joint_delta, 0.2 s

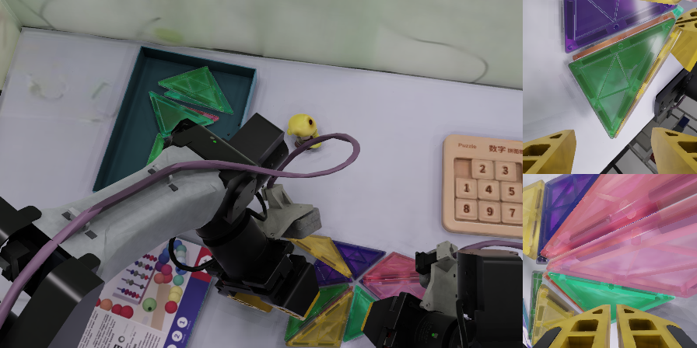R joints 7 63 20 -27 -30 27, 181 -124 27, 24 54 -81, -18 -80 -58, 4. L joints -31 105 63 -56 43 -7, 183 -13 61, -44 -52 -73, -18 -74 65, 50. Camera 56 -2 817, 35 4 -94, 11 -99 0

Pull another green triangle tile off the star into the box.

L500502502496504499499
